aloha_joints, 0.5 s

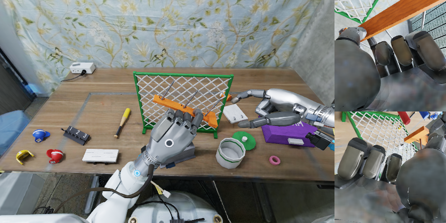R joints -111 -41 38 -142 10 6 28, 339 -174 279, 3 78 -62, -99 9 6, 77, tips -64 -118 236, -65 -211 237, -22 -139 139, -2 -145 134, 13 -153 126. L joints 82 28 31 -119 118 20 51, 353 -49 270, 91 -38 -15, 5 -28 96, 3, tips -45 164 212, -48 178 214, -21 151 135, -3 156 125, 14 163 110. Camera 24 20 630, 69 2 -73, 1 -100 -2
[1.425, 0.497, 0.543, -2.077, 2.053, 0.341, 0.886, 0.03, -0.045, 0.164, 0.212, -0.048, 0.178, 0.214, -0.021, 0.151, 0.135, -0.003, 0.156, 0.125, 0.014, 0.163, 0.110, -1.944, -0.716, 0.656, -2.475, 0.172, 0.107, 0.485, 0.82, -0.064, -0.118, 0.236, -0.065, -0.211, 0.237, -0.022, -0.139, 0.139, -0.002, -0.145, 0.134, 0.013, -0.153, 0.126]

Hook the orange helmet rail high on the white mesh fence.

[1.348, 0.466, 0.674, -1.996, 2.124, 0.461, 0.886, 0.00, -0.046, 0.163, 0.212, -0.048, 0.178, 0.214, -0.021, 0.151, 0.135, -0.003, 0.156, 0.125, 0.014, 0.163, 0.110, -1.944, -0.716, 0.656, -2.475, 0.172, 0.107, 0.485, 0.84, -0.064, -0.118, 0.236, -0.065, -0.211, 0.237, -0.022, -0.139, 0.139, -0.002, -0.145, 0.134, 0.013, -0.153, 0.126]
